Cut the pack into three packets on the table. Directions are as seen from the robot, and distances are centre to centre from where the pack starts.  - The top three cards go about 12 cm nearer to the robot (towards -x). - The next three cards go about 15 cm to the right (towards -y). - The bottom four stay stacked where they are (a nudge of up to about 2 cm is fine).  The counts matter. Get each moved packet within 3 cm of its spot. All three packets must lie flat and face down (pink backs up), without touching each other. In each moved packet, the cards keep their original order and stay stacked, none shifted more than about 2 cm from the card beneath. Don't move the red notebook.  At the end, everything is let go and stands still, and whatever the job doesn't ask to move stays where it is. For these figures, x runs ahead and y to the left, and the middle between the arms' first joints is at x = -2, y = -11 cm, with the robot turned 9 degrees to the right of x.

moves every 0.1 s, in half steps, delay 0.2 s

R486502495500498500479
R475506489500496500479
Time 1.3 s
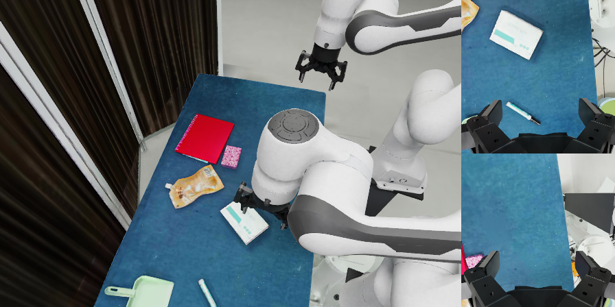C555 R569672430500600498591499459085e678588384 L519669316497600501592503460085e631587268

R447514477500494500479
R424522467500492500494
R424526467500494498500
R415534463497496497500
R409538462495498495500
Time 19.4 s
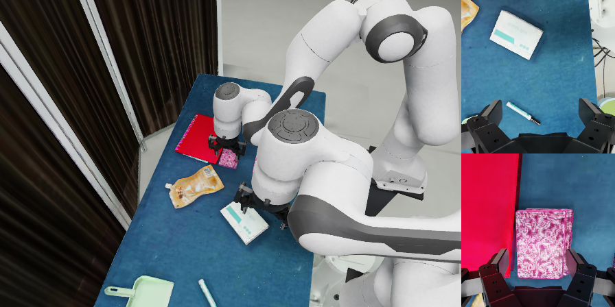C555 R498739407499600502597501477066e588601406 L519669316497600501592503460085e631587268

R508502492
R506506492
R504508493496500499500
R503506493
R501504494
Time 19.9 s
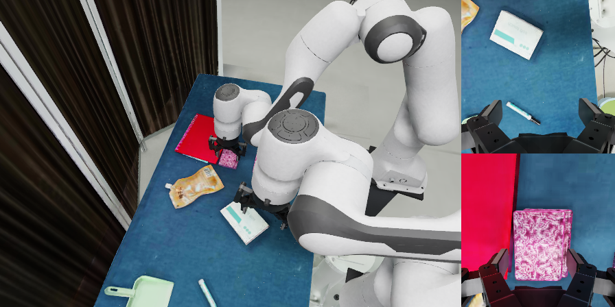C555 R499740407500600502597500477066e588602407 L519669316497600501592503460085e631587268

R499500494
R499498494
R499498494
R499498494
R499498494
R499498494
R499498494
R499498494
R499498496
hold
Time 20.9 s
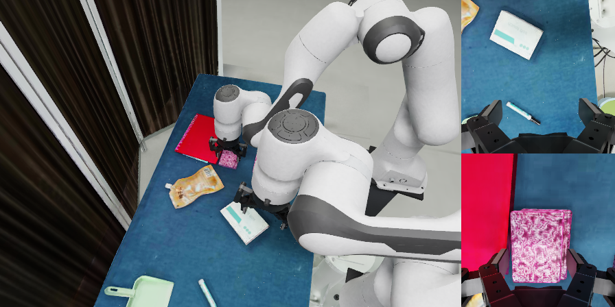C555 R499741407501600501597500478066e587602407 L519669316497600501592503460085e631587268

hold
hold
R500494492
R498488484
R496488476
R496488474
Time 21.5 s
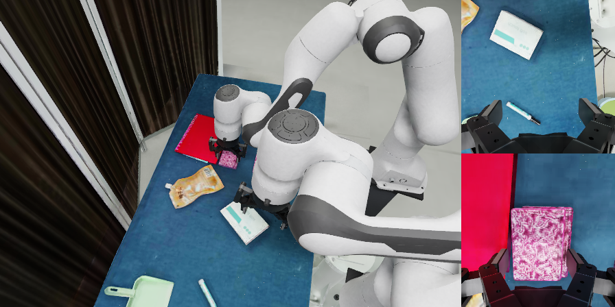C555 R499741406500600500597500477066e587602407 L519669316497600501592503460085e631587268

R494490477
R495492479
R495494481
R496494482
R496496484504504499500
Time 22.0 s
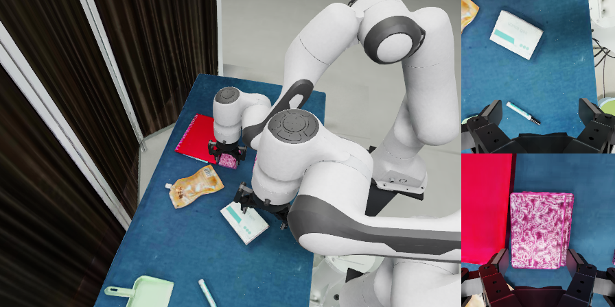C555 R498741402500600499598500479066e587602406 L519669316497600501592503460085e631587268

R495498487504506499500
R496498491504506499500
R496498493504506499500
R495498497504506499500
R495498497504506499500
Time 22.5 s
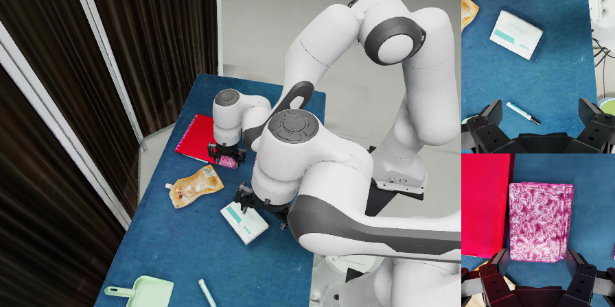C555 R498741400500600499598500480066e587602405 L519669316497600501592503460085e631587268

R496498499504506499500
R496498499504506499500
R496498499504506499500
R496498499504506499500
R496498499504506499500
R496498499504506499500
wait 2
R501502504
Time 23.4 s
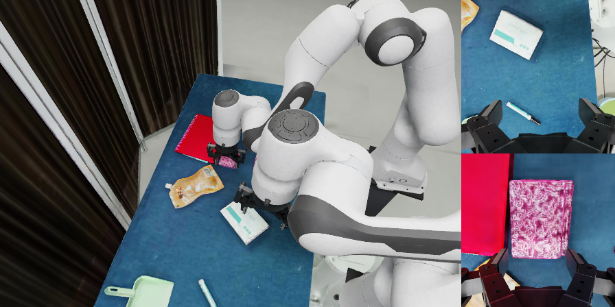C555 R497740399499600499597500478066e587602405 L519669316497600501592503460085e631587268

R503502505
R503502505
R503500503
R503500503
hold
R503498503
R501498504
R501498504
R503500503
R503500503
R503500503
R503500503
R503500503501498498494
R503500503501498498494
R503500503501498498494
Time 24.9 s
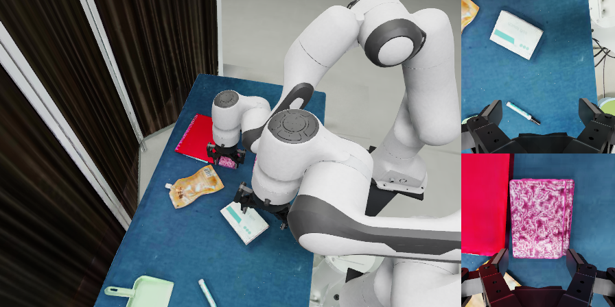C555 R497741399499600499597500477066e587603404 L519669316497600501592503460085e631587268

hold
hold
hold
hold
hold
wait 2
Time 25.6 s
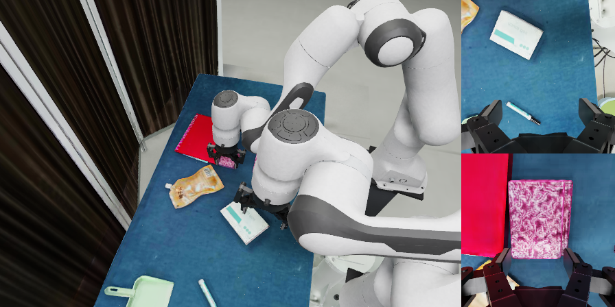C555 R498741399500600499597500477060e587603404 L519669316497600501592503460085e631587268

hold
R500502502
R500504500
R500504500
R500504500
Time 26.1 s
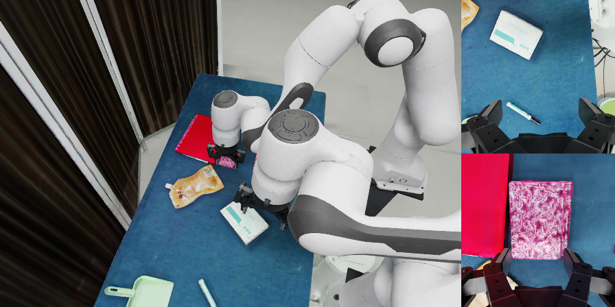C555 R498741399501600500597499477060e586603404 L519669316497600501592503460085e631587268

R498504500
R498504500
R498504500
hold
hold
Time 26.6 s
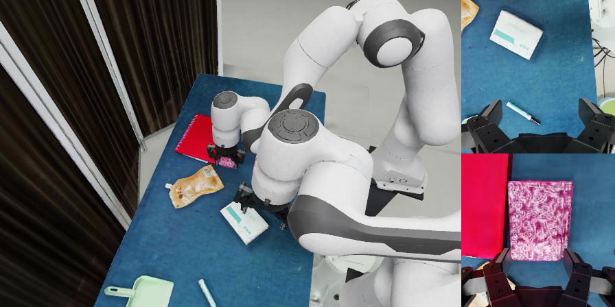C555 R498741399501600500597499478060e586603404 L519669316497600501592503460085e631587268

hold
hold
hold
hold
hold
hold
hold
hold
hold
R498502500
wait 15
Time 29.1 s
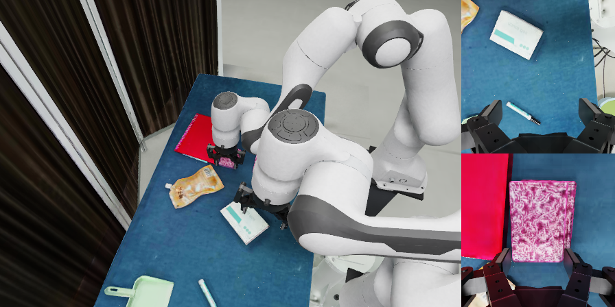C555 R497742400500600500597500478060e586603405 L519669316497600501592503460085e631587268

hold
R502498500
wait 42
R502500500500500500460
R500500500500500500460
R500498500500500500460
R502502500500500500460
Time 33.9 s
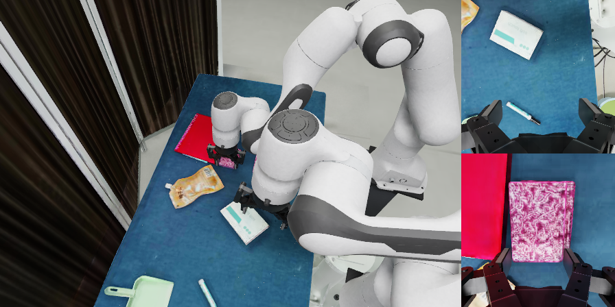C555 R497742399500600500597500478057e586603404 L519669316497600501592503460085e631587268

R500504500500500500460
R500502500500500500460
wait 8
R499490502
R499480504
R509462522
R519450539
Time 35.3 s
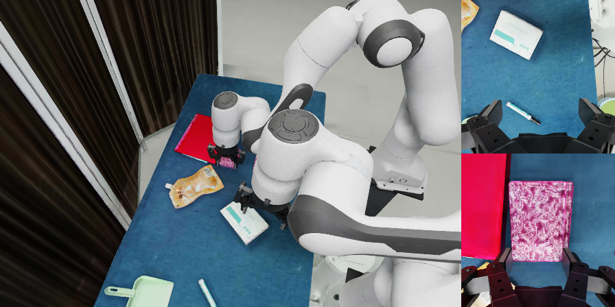C555 R498741399501600500597499478055e587603405 L519669316497600501592503460085e631587268

R534450564500498500490
R544454580498494500490
R542468572498490499490
R546480573496488499490
R546490573496486499490
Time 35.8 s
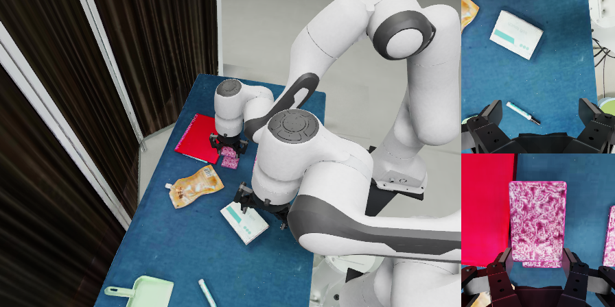C555 R500734408500600502597501477055e591598406 L519669316497600501592503460085e631587268

R535496551496488499490
R535502551494488501490
R531506554494486501490
R532512558495484503490
R531518562495484503490
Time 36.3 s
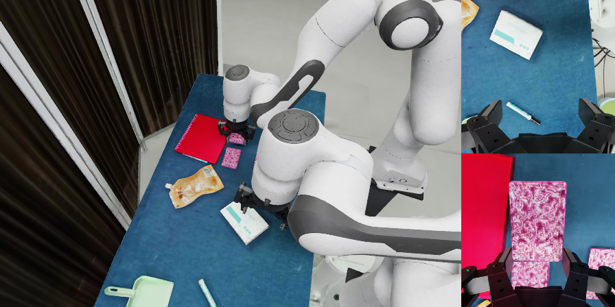C555 R508733421502600502598499482055e596595410 L519669316497600501592503460085e631587268

R521514544495488505490
R517518535495488505490
R511520528495488505490
R507520519495488505490
R502524518495488505490
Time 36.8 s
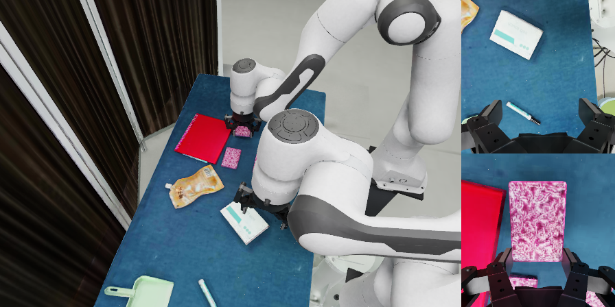C555 R513735431502600502599498488055e597595414 L519669316497600501592503460085e631587268

R500528516495488505490
R497532515495488505490
R495530512497490505490
R492532510497492505490
R490534509497494505490
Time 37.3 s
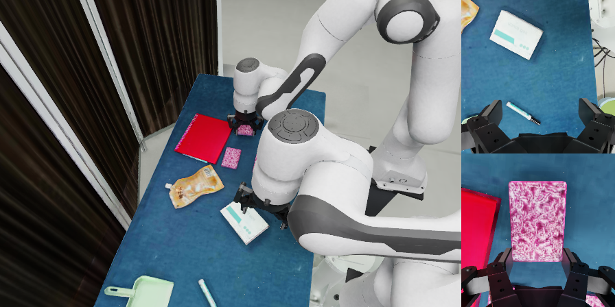C555 R516737433502600502600498492055e598595415 L519669316497600501592503460085e631587268

R489536507497494505490
R489536507497494503490
R489536507497494503490
R487530507497494503490
R485524508497494505490
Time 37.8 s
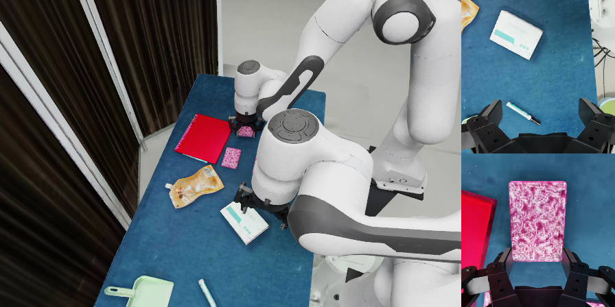C555 R516740434502600501600498493055e596596416 L519669316497600501592503460085e631587268

R483520508497494505490
R483518508497494505490
R483518508497494505490
R483518508497494505490
R483518508497494505490
R483518508497494505490
R483518508497494505490
R487516507
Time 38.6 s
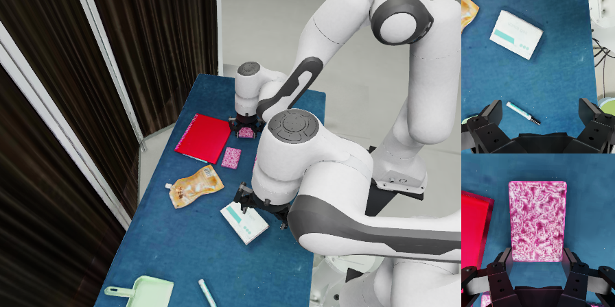C555 R516741434502600501600498493055e596597416 L519669316497600501592503460085e631587268

R489512505
R490506502
R491502498
R493498496
R493498496
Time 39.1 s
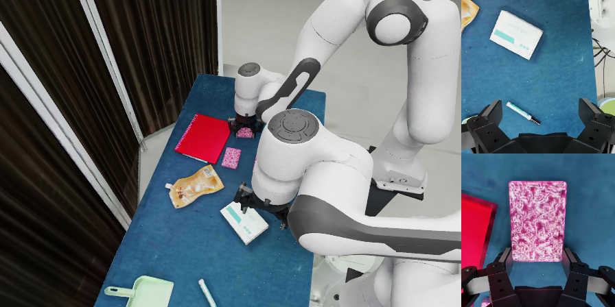C555 R515743435500600501600500496055e594598417 L519669316497600501592503460085e631587268

R493500496
R493500496
R493500496
R495500495
R495498495
R495498495
R495498495
R495498495
R497500495
R497500495
R499500494
R499500496
R499500496
R499500496498502500514
R499500496498502500511
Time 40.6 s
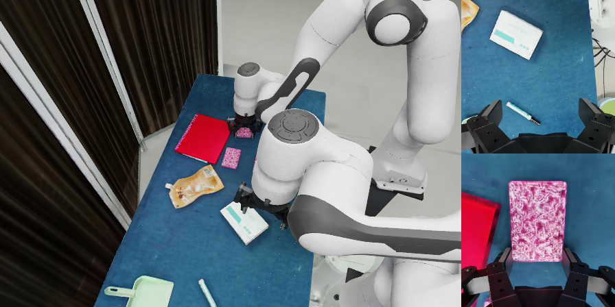C555 R515743435500600501600500496055e594599417 L519669316497600501592503460085e631587268

R499500496500502500511
R499500496500500500508
hold
hold
hold
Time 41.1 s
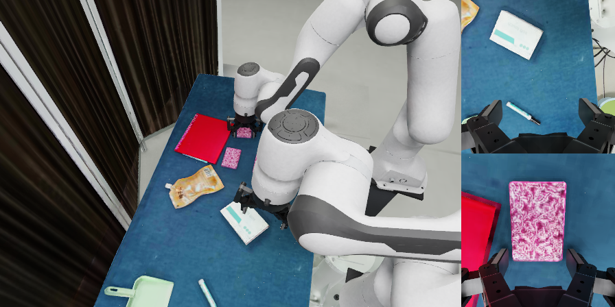C555 R515743435500600500600500496066e594598417 L519669316497600501592503460085e631587268

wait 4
R500488498
R500474498
R501444487
R503416479
R510388455
R515370435
R522378419
R530394411
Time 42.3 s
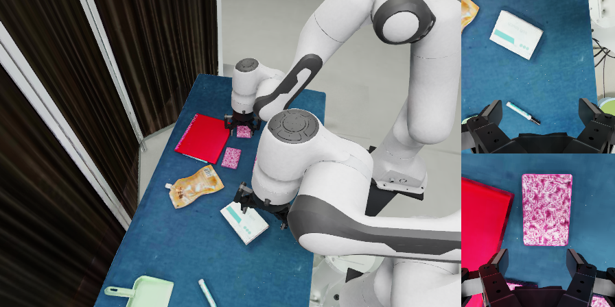C555 R511735431499600500600501496066e597596415 L519669316497600501592503460085e631587268

R536426426501506496500
R539452446501506496500
R537470467501508496500
R535480482503508495500
R532480486503508495500
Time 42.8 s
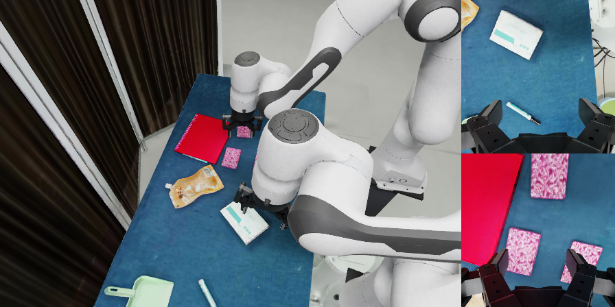C555 R511721417498600499600502499066e606589408 L519669316497600501592503460085e631587268

R530480489503508495500
R530478487503506495500
R529476485503506495500
R529476485503506495500
R530478489503506495500
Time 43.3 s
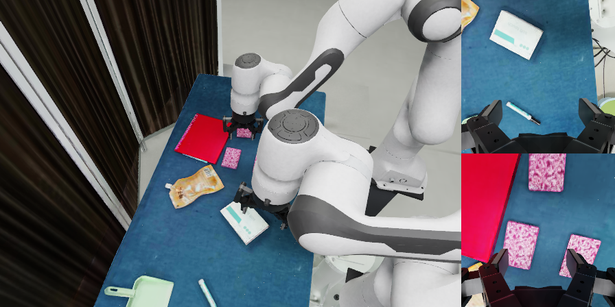C555 R511720414498600499600502498066e607588407 L519669316497600501592503460085e631587268

R529478493503508495500
R530480497503508495500
R529482499503508497500
R529482499503506497500
R529482499503506497500
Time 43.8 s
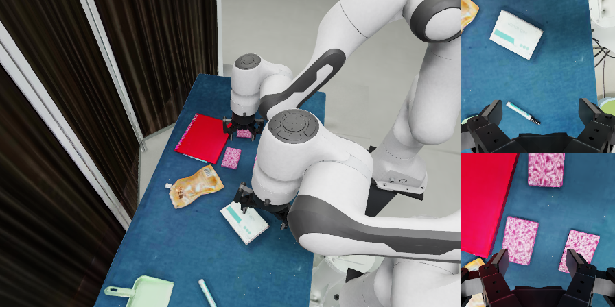C555 R511719413499600499600501498066e607588406 L519669316497600501592503460085e631587268

R529482499503506497500
R529484499503506497500
R529484499503506497500
R527484500501506498500
R523486501501506498500
R521488501501504498500
R519490502
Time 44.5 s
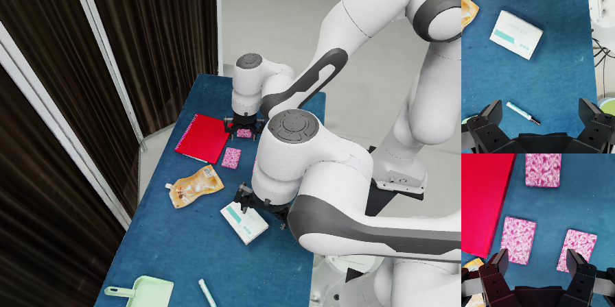C555 R512718413499600499600501497066e608587406 L519669316497600501592503460085e631587268

R519490502
R519490502
R519490502
R519490502
R519490502
R516490500
R513492501
R506496501
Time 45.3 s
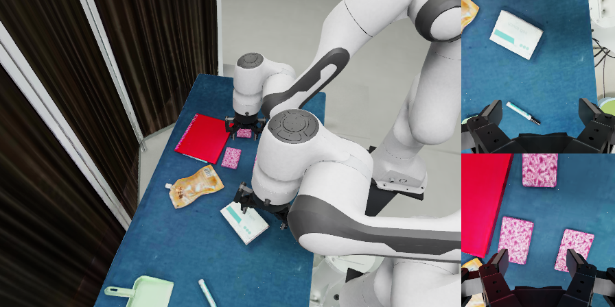C555 R514718413500600500600500497066e609587405 L519669316497600501592503460085e631587268

hold
hold
hold
hold
hold
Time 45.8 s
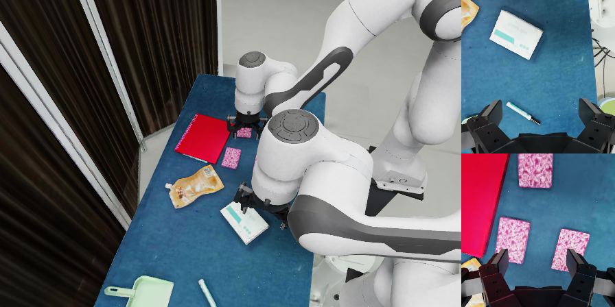C555 R515717413500600500600500496066e611586405 L519669316497600501592503460085e631587268

hold
hold
hold
hold
hold
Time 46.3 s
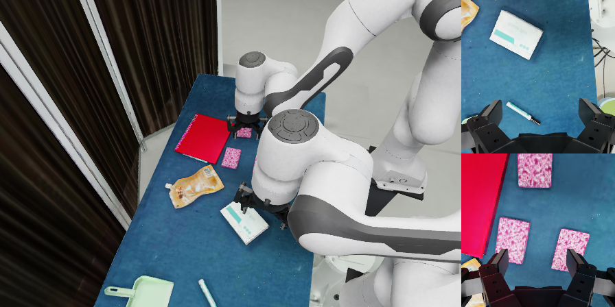C555 R515717413500600500600500496066e611586405 L519669316497600501592503460085e631587268

hold
hold
hold
hold
hold
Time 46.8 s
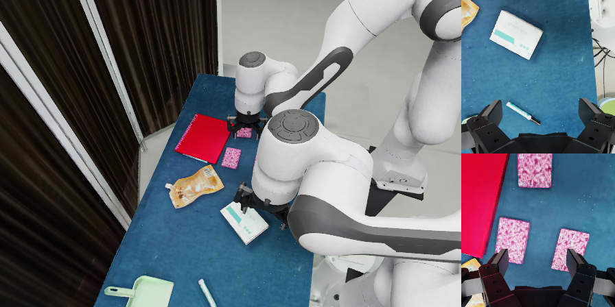C555 R515717413500600500600500496066e611586405 L519669316497600501592503460085e631587268

done
